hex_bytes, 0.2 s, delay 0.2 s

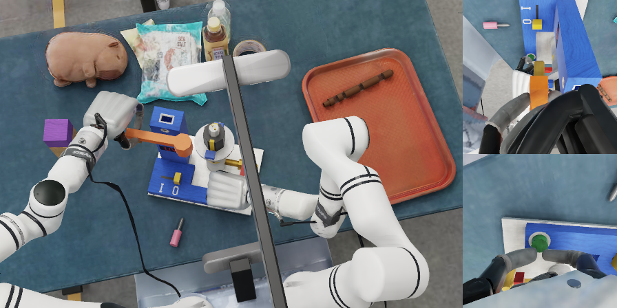R -9 1357 349, 1 99 14, -99 -1 12, 5, tips 4 100 114, -12 108 146, -14 79 83, -30 81 74, -49 81 77. L -196 1114 421, 47 88 -10, 20 1 98, 17, tips 3 94 119, 26 112 142, 27 71 84, 38 79 72, 51 86 60. Camera 1417, 0 95 32, 100 0 0

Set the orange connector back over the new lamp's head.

800800800800800800F4980080080080080080080080080080080080080080080075C8957E980181880DFFF800800800800800800800800800800800800800800800
